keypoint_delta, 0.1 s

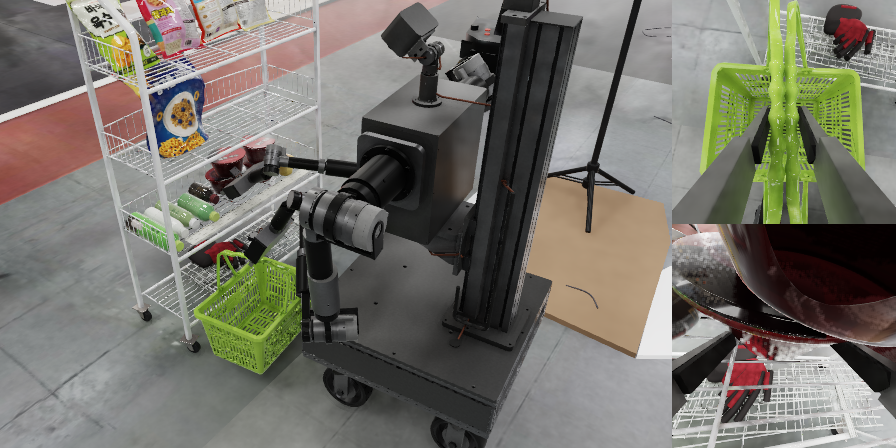R -364 1098 1845, -55 55 63, 64 -21 74, 82. L -241 1112 1435, -44 87 23, 45 -1 89, 23. Base. Camera 1505, 0 56 83, 100 0 0

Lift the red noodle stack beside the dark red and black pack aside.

R500502499498502497503500504 L500500500497500494503500506 B500500500
